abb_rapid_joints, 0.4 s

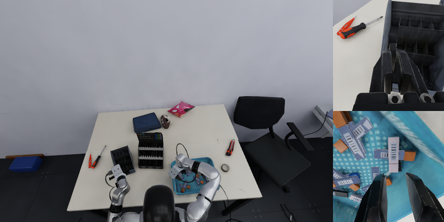R joints -93 -56 85 -6 5 16 75, 275 -118 73, -1 -1 -100, 74 68 -1, 27. L joints -11 37 13 -34 -63 47 57, 316 285 115, 82 44 -36, 47 -88 -1, 5. Camera -92 -32 1077, 67 -2 -75, -7 -100 -3
T_ROB_R: MoveAbsJ [-93.5,-55.7,84.9,-6.2,5.3,15.8,75.4], vmax, fine, tool0;
T_ROB_R: g_MoveTo 26.8;
T_ROB_L: MoveAbsJ [-11.5,37.5,13.2,-33.8,-63.4,47.1,57.3], vmax, fine, tool0;
T_ROB_L: g_MoveTo 5.5;

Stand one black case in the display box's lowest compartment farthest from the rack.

T_ROB_R: MoveAbsJ [-93.7,-55.7,85.1,-6.2,5.4,15.7,75.3], vmax, fine, tool0;
T_ROB_R: g_MoveTo 27.9;
T_ROB_L: MoveAbsJ [-11.2,37.5,13.9,-33.7,-62.9,46.9,57.5], vmax, fine, tool0;
T_ROB_L: g_MoveTo 0.0;
